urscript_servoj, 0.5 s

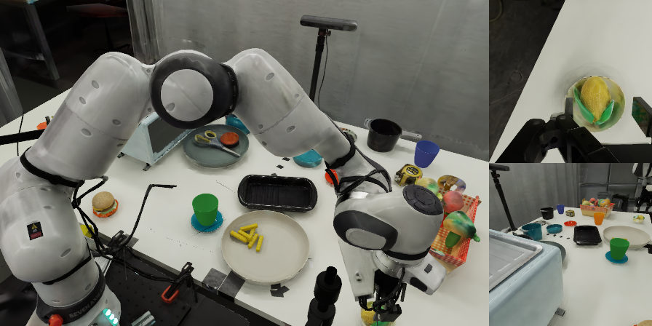R joints -29 44 -31 -103 33 137 -19, 336 -542 92, 0 2 -100, 86 51 1, 61. Camera -200 -504 891, 67 37 -64, 49 -87 0
servoj([-0.5110, 0.7654, -0.5445, -1.8021, 0.5816, 2.3946, -0.3322])
rq_move(77)

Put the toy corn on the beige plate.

servoj([-0.5672, 0.8447, -0.4854, -1.7533, 0.5946, 2.4560, -0.4265])
rq_move(75)
